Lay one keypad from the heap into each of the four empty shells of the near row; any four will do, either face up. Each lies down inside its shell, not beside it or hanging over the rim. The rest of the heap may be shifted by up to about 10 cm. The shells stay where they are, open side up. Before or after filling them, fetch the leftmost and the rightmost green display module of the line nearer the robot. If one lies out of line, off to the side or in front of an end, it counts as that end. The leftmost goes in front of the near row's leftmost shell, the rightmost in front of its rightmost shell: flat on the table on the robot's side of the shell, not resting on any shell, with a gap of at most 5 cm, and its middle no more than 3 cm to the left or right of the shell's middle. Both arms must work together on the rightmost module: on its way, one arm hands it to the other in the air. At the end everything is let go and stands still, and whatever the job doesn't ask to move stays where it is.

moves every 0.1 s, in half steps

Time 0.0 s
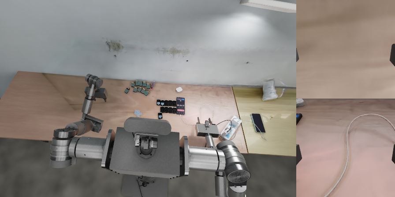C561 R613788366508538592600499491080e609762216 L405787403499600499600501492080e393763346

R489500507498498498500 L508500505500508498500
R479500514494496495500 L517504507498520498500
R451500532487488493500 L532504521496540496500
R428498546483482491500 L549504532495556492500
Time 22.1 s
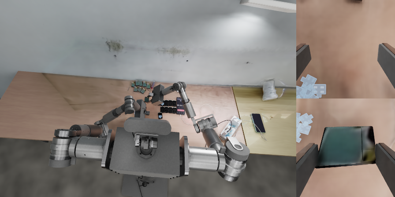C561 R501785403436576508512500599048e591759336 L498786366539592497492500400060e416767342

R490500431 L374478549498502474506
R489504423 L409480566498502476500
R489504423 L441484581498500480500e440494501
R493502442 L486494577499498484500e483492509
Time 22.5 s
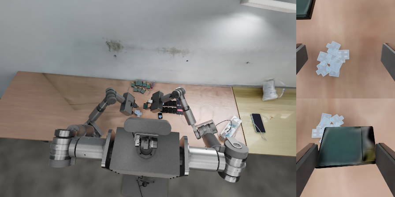C561 R499785388435576507512500599048e592765328 L482782379554584494489500401064e398768341

R495502464 L522504568499498488500
R499502486 L531508540
R500502496 L530508520
L519504506
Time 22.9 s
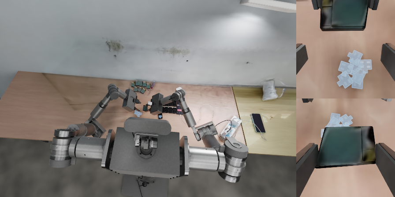C561 R499786385435576507511500599048e592767326 L487784387557582494490500401064e400767343

L504500502
hold
hold
L508504499
L514506497
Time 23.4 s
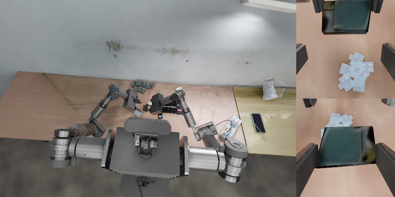C561 R499786385435576507511500599048e592767326 L488784387557582494490500401064e401767343

L526512496500502500500
L536518495
L530514494
L520508494
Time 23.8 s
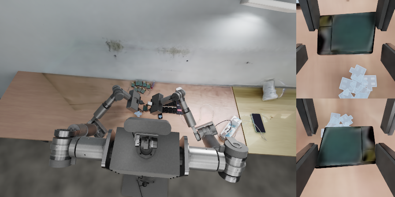C561 R499786385435576507511500599048e592767326 L494786386557582494489500401064e404767343

L512504497
L506500499
L502500500500502500470
L500500500500502500470
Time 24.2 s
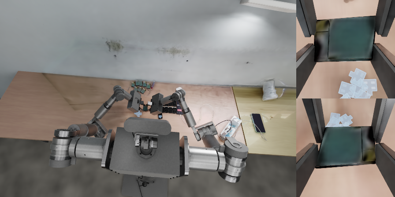C561 R499786385435576507511500599048e592767326 L496787386557582493488500401046e405767343

L500500500500500500489
L500500500500500500491
L500500500500500500491
L500500500500500500491
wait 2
R500500500500500500514
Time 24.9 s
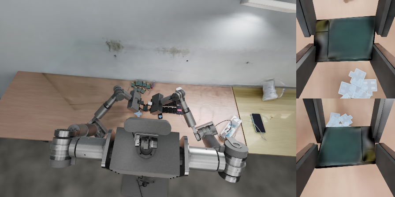C561 R499786385436576507512500599052e592767326 L496787386557582493488500401044e405767343

R500500500500500500514
R500500500500500500505
hold
R510492499
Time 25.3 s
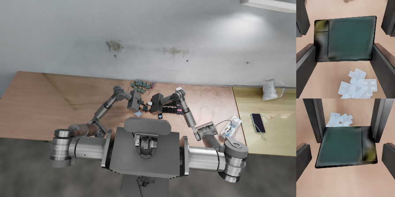C561 R499786385436576507511500599062e593767326 L496787386557582493488500401044e405767343

R520486498
R548472498 L512500497
R570460498 L524502494
R597468506 L553504486500498504490
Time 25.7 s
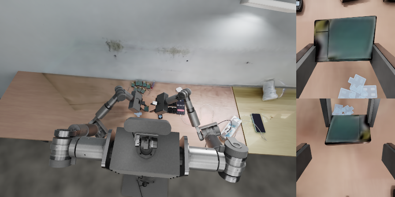C561 R511780383436576506511501599062e599767326 L499788385556582494489500401044e408767343

R617478510 L576506478
R628486513 L604506467500500504490e559484513
R628490513 L617508464501498506490e568476518
R628492513 L618508466503500508490
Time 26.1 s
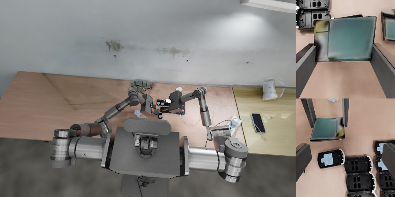C561 R533776385436576507511500599062e613766325 L518790380554584495491500400044e419764345

R629494511 L619506464501498506490
R629492511 L623504462501498506490
R627492511 L623504462501498506490e591458504
R627490511 L606512467e567456514
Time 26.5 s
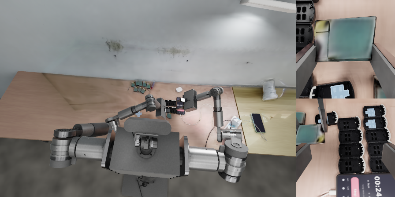C561 R562774387436576507510500599062e631762321 L546793372550587497493500400044e440757345

R627490511 L582522477502500504490
R613492511 L547526490
R597492510 L518524502
R567494506 L506514501
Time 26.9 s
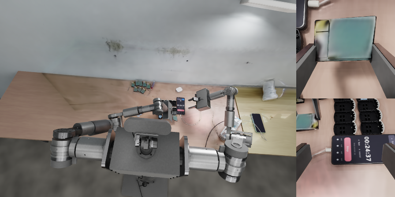C561 R584773388436576507511500599062e642758318 L556797369548588497493501400044e445750349

R541496505
R518498502
R504500502
R500498500
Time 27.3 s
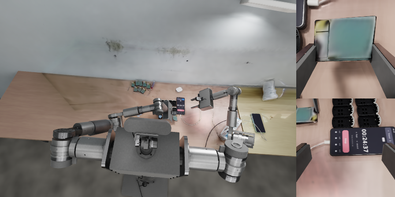C561 R588772388436576507512500599062e644757318 L556797369548588497493501400044e445750349

hold
L500506500
L498514500
L496526500
L494536499
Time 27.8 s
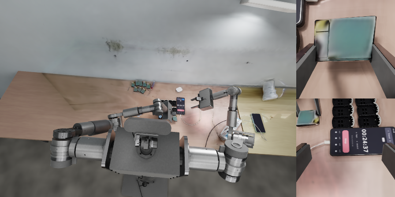C561 R588772388436576507512500599062e644757318 L556800370548587498494501400044e444751349

L496528498e502518480
L498518498e504514482
L502508496498500500514
L500502498500500500513
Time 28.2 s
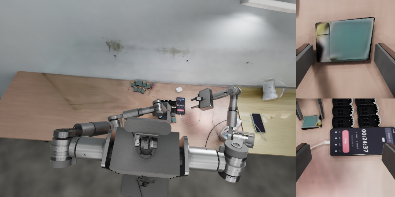C561 R588772388436576507512500599062e644757318 L555805370548588498494501400054e444753346

hold
hold
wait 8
L494488501
L490476501
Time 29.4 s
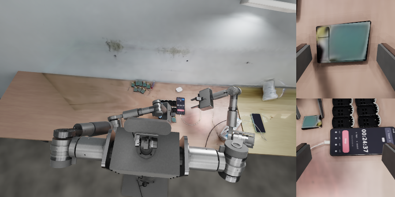C561 R588772389436576507512500599062e644757318 L554803369548588498493501400057e444754346

L474454504498498500500
L458436507496494502500e490504501
L431454516487476509495e485514493
L411476513477458514495
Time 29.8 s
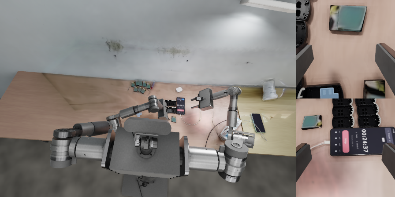C561 R588772389436576507512500599062e644757318 L542793371544590497507493401053e441755347

L391494517476446520493
L381504520474440522494
L379506520476438522493
L379506522478436524494e456512508
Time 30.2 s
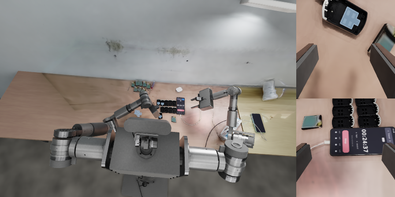C561 R588772389436576507512500599062e644757318 L519793375531595496548481415045e435759345

L381506520482436524493e451508512
L374506527486436525494
L379506522486438523493
L385506520488438523494
